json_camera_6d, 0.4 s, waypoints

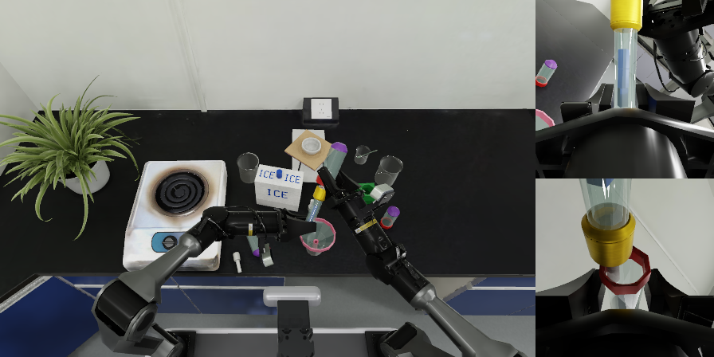R 138 -13 718, -47 -83 29, -59 5 -81, 38. L 99 107 762, 100 1 7, 7 25 -97, 22. Camera 998, -2 -57 -82
{"right": {"position": [0.138, -0.013, 0.718], "rotation": [-0.655, 0.552, 0.516, -0.589, 0.054, -0.806], "gripper": 0.038}, "left": {"position": [0.099, 0.107, 0.762], "rotation": [0.028, -0.968, -0.251, 0.066, 0.252, -0.965], "gripper": 0.022}}

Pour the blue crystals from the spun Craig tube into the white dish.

{"right": {"position": [0.130, -0.038, 0.728], "rotation": [-0.601, 0.605, 0.522, -0.606, 0.081, -0.791], "gripper": 0.000}, "left": {"position": [0.097, 0.099, 0.761], "rotation": [-0.006, -0.966, -0.258, 0.076, 0.257, -0.964], "gripper": 0.000}}
